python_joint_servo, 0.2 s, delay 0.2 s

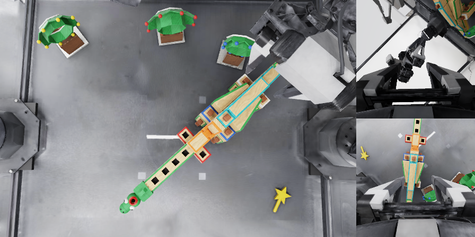R joints -32 -13 3 23 92 -81, 93 -154 316, -29 30 -91, 62 78 6, 55. L joints 48 6 -13 -69 85 -150, 181 43 409, -51 -79 -34, 68 -13 -72, 52. Camera -7 -11 712, 9 -1 -100, 2 -100 1
right.servo_j([-0.555, -0.230, 0.056, 0.401, 1.613, -1.411])
right.gripper.move(0.055)
left.servo_j([0.839, 0.100, -0.235, -1.199, 1.479, -2.624])
left.gripper.move(0.052)

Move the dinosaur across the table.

right.servo_j([-0.637, -0.286, 0.320, 0.555, 1.423, -1.432])
right.gripper.move(0.056)
